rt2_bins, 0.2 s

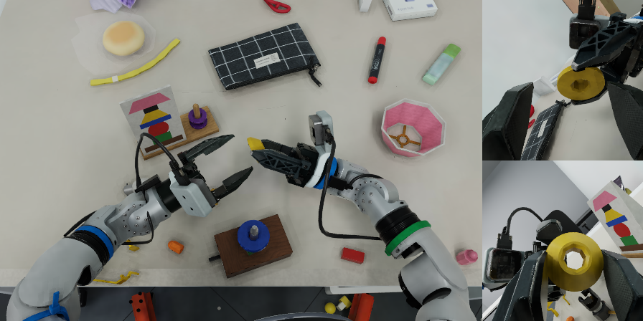R 349 -34 135, 35 90 27, 72 -7 -69, 44. L 338 -1 146, 36 -92 16, -65 -37 -67, 57. Camera 76 32 671, 43 -7 -90, -15 -99 0

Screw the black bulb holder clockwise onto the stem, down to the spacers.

0 128 128 128 128 128 128 137 131 130 128 143 138 130 107
